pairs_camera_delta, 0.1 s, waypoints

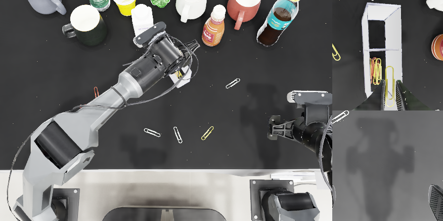R 302 27 757, 1 -18 98, 100 0 -1, 98. L 25 -134 839, 14 -13 98, 83 -52 -19, 9. Camera 893, 0 -24 -97

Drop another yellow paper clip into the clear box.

R: position x=+0 y=+0 z=+0 rotation rx=+0.0 ry=-0.1 rz=-0.3 grip=+1 | L: position x=+2 y=+1 z=+8 rotation rx=+0.0 ry=+0.0 rz=+0.1 grip=-5
